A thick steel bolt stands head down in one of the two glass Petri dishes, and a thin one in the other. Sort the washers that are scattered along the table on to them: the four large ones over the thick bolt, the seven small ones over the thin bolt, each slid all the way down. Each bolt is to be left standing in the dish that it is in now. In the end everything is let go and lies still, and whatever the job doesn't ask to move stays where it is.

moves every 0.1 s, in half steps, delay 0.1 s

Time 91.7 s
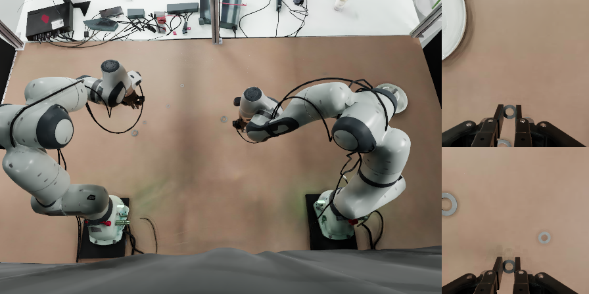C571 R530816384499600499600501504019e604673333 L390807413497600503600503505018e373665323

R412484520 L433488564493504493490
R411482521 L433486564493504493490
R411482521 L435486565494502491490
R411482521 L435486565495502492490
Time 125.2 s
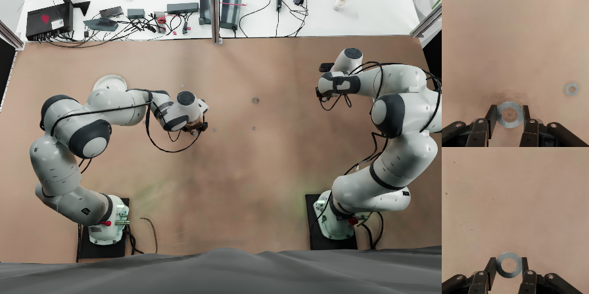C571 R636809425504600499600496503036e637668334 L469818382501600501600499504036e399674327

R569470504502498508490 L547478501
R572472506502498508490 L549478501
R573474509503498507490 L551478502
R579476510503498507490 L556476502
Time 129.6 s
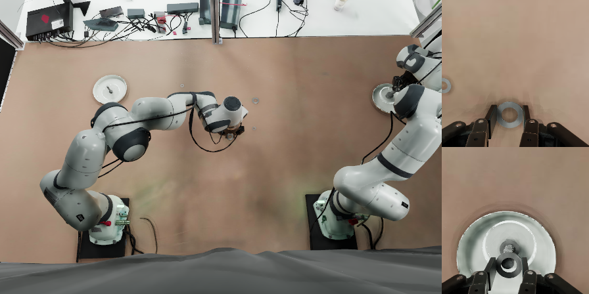C571 R731806439502600498600498503036e670691348 L513826380500600501600500504036e422697333

R497496501 L507494504
R496498500 L507494504
R494500498 L507494504
R496500500 L507494504
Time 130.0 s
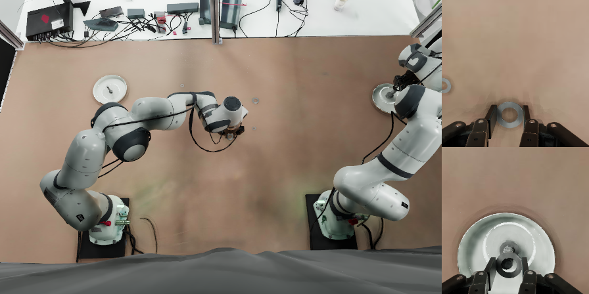C571 R732806440500600500600500504036e670691348 L513826380500600501600500504036e422697333

R496500500 L507494504
R496498500 L507494504
L507494504
L507494504
L507494504
L507494504
L507494504
R498504496 L507494504
R494508494 L507494504
R494510494 L507494504
R494512494 L507494504
R496514495 L507494504
R496516495 L507494504
R498518496 L507494504
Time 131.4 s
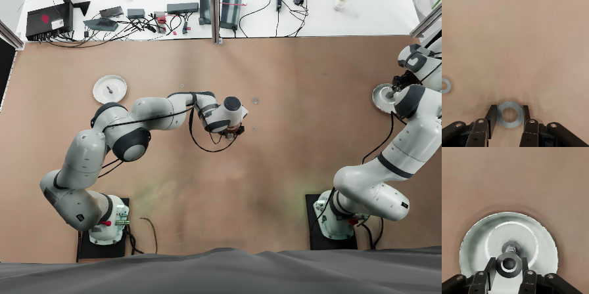C571 R731807439500600499600501504036e670691348 L513826380500600501600500504036e422697333

R499516497 L507494504
R500514500 L507494504
R502512501 L507494504
R502512501 L507494504
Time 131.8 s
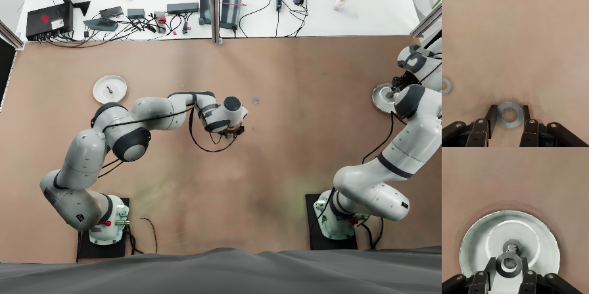C571 R730807439499600499600501504036e670691348 L513826380500600501600500504036e422697333

R502510501 L507494504
R502508501 L507494504
R502504501 L507494504
L507494504
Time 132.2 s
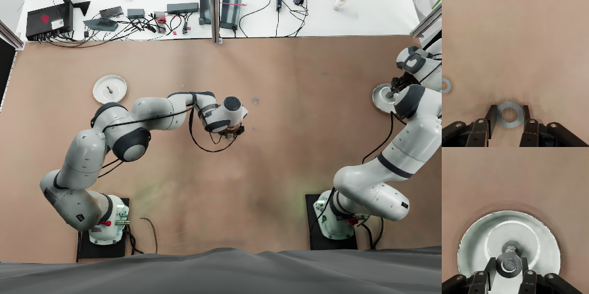C571 R731809439500600500600500504036e670692348 L513826380500600501600500504036e422697333

L507494504
L507494504
L507494504
L507494504
L507494504
R501504503 L507492504497500501514
R502510504 L507492504497500501512
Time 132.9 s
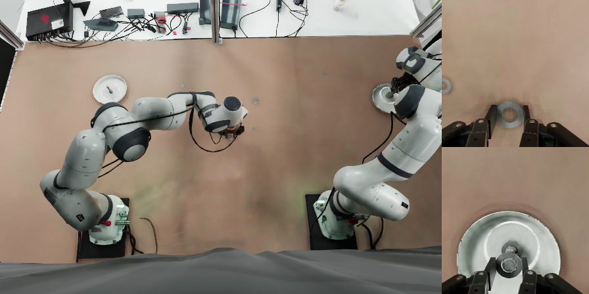C571 R731809439500600500600500504036e670692348 L513826380500600501600500504036e422697333

R502518504 L507492504497500501512
R502524504 L507492504497500501507
R500500500 L500500500500500500500
R500500500
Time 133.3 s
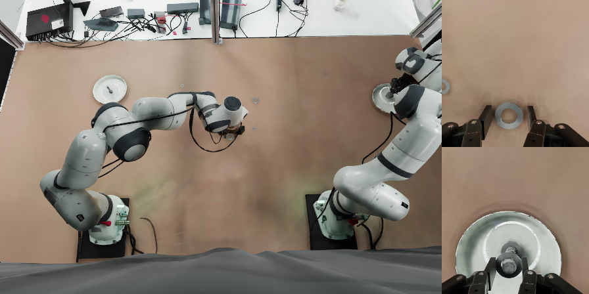C571 R731810439500600500600500504036e671692349 L513826380500600501600500504048e422698333

R500494500
R500494500
R501498503 L500484500500500500483
R502504504 L500470500500502500483
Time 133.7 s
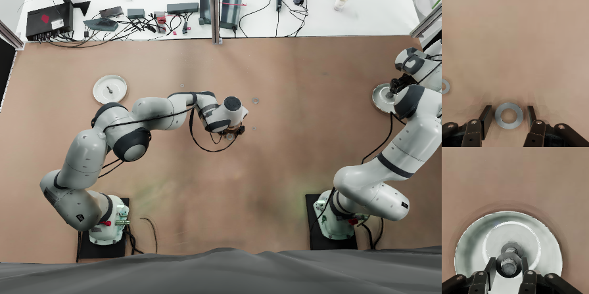C571 R731811439500600500600500504036e671693349 L513826380500600501600500504048e422698333

R502510504 L503464499501514498483
R500500500 L500500500500500500495
L500500500500500500495
L500500500500498500495
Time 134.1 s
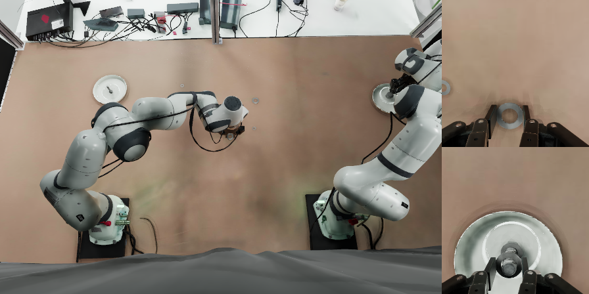C571 R731811439500600500600500504036e671693349 L513826381500600501600500503036e422697333

hold
R502502501 L500484500
R502508504 L502470501
R502514504 L504464500501514498490
R502520504 L504456500503526499490
R502524504 L511450502504538498490
R502528504 L515444502505546496490
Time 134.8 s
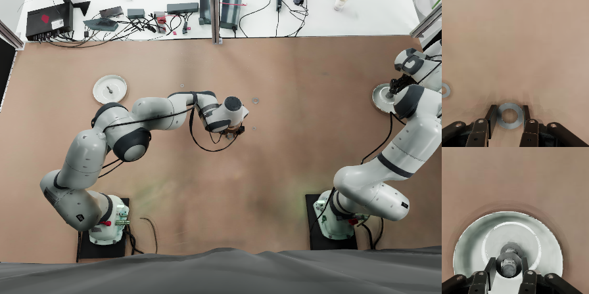C571 R731812439500600500600500504036e671693349 L513826381499600502600501498036e422697333

R502528504 L521440501503548495490
R502526504 L524438503503548495490
R502524504 L526438504503548495490
R502522504 L528438508503550495490
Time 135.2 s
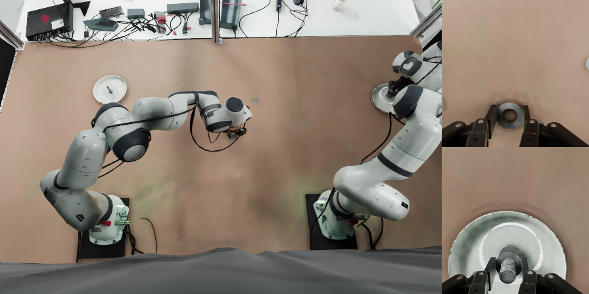C571 R731816439500600500600500504036e671695350 L516823381501600505597500474036e422697333

R502518504 L530442509503550495490
R501516506 L533446512502550494490
R501510506500500500514 L536452511502548494490
R503506507500500500512 L540458511502548494490
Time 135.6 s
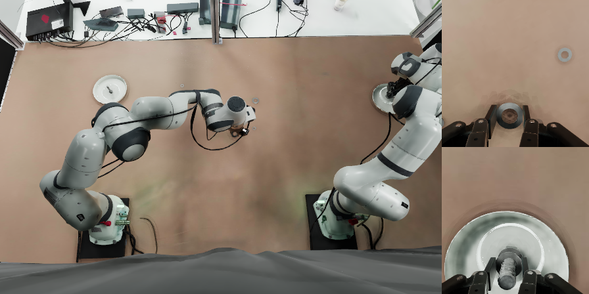C571 R731818438500600500600500504036e672696350 L520820382504600507589500455036e422698333

R503504507500500500512 L542464512500548496490
R503504507500500500508 L545468512500548496490
R503486507 L546468513502548497490
R503468507 L545468515502548497490
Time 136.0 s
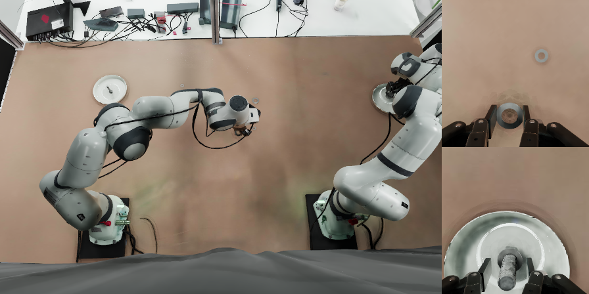C571 R731818439500600500600500504049e672696350 L525819384507599508577500436036e423700334

R502440504 L544468514500548496490
R498416499 L542466515500546496490
R495418492 L535466513500536496490
R493406488 L542468515499526497490
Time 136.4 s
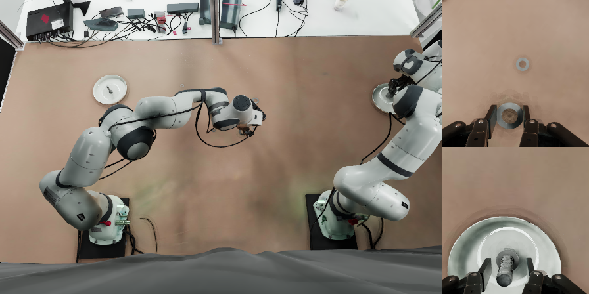C571 R732811441501600501600499504049e671694349 L531819385510599509560501420036e425705336

R492402486 L555468518498520496490
R492404486 L564470519498516496490
R492426486 L556470517499514497490
R494434487 L555478514499510497490
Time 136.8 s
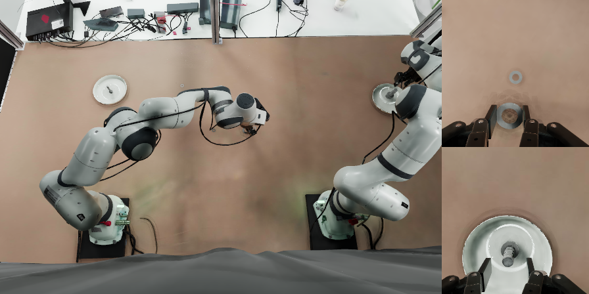C571 R732799441501600501600499504049e669689347 L536819387511599508555501416036e427710336

R495444485 L552482512498508499490
R495448485 L551482513498506499490
R497452486 L547480516498506499490
R497456486 L542478515498506496490
